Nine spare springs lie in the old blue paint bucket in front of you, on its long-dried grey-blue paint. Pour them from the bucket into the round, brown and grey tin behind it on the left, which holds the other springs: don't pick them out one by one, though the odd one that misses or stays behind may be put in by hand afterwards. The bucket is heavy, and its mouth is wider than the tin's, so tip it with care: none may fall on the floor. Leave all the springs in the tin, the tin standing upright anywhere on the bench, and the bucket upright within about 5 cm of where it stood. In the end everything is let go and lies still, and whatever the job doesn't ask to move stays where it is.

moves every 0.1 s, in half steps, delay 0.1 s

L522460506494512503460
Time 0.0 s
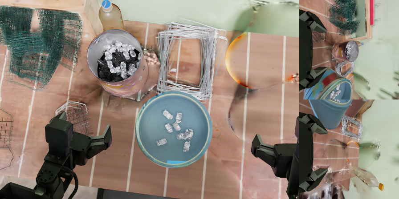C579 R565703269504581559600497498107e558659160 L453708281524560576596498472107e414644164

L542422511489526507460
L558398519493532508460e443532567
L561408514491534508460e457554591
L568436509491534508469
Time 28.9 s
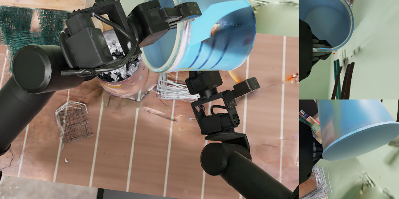C579 R514706327467486593560573532000e564668218 L513651321581543541545411504013e407657247

R502520492493500505500 L504486514502496501490
R501522491490500506500 L503484515502496501490
R499524490490500506500 L503482515502496504490
R497524489490498506500 L504480516
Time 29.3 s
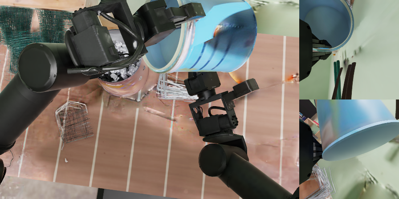C579 R513706327468487594557576530000e565669218 L515651321580545540548412504013e409657249

R497526489488498505500e511498502 L505480515503496502490
R498526487488498505500e511498502 L506480513
R495524488490498506500 L505480515502496501490
R495524488490498506500 L505478515502496501490
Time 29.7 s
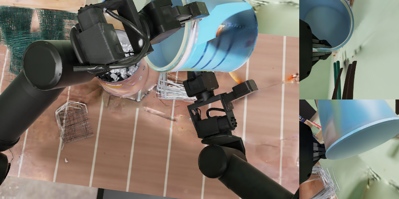C579 R512707326468489594553581527000e566668217 L517651321578549540552414504013e411656251

R494526487490498506500 L505478515502496501490
R497526489491500504500 L504480514
R501524491492500502500 L499482513
R502520492493500500500 L496484514
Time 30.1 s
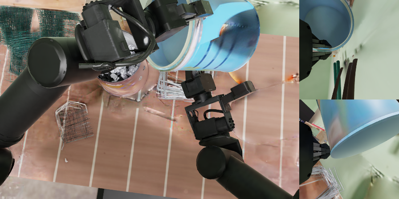C579 R511708325469491595549583525000e566669217 L518650321577550540553415504013e412656253

R504520493 L496484514
R505522491 L496484514
R505522491 L496484514
R503516495 L496486511
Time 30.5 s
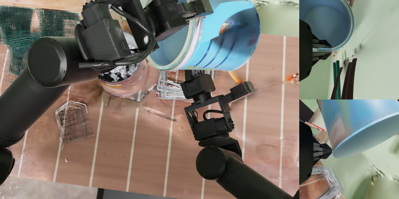C579 R511709325469492595549584523000e566669216 L518649322577550541553415504013e413656253

R502510497 L498490508
R499506497 L500494504
R501504498
hold
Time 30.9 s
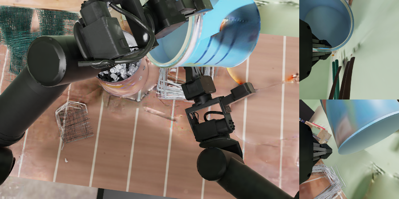C579 R511710324469493595550584522000e566669216 L517648323577549542552415504013e413656253

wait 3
R508504493501498498500e510498494
R534516473498494496500e539496481
R569526445496490495500e576488463
R594530420492486493500e604474447
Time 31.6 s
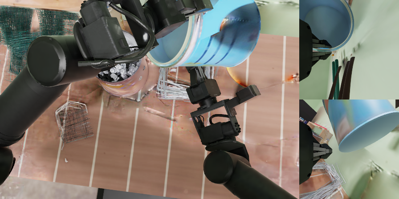C579 R516712321466495594550583523000e572667213 L517648323577549542552415504013e413656253

R601528401490482494500e618460439
R600516389489480496500e619444437
R590506388487480495500e613432440
R573494397487480495500e597428452
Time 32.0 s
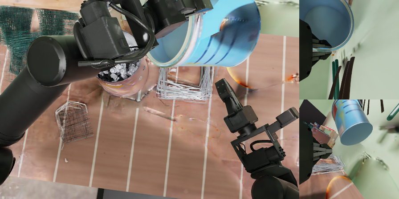C579 R537717301454503589551583523000e594659202 L517648323577549542552415504013e413656253

R551488419489484498500e573436466
R529490450493490500500e541460480
R507494479e517484491
R500494496
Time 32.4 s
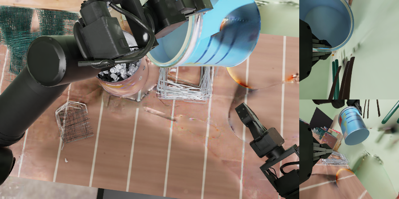C579 R546717286446510583550584522000e607648196 L517648323577549542552415504013e413656253

R499494502
R499496502
R499496502
R499496502
hold
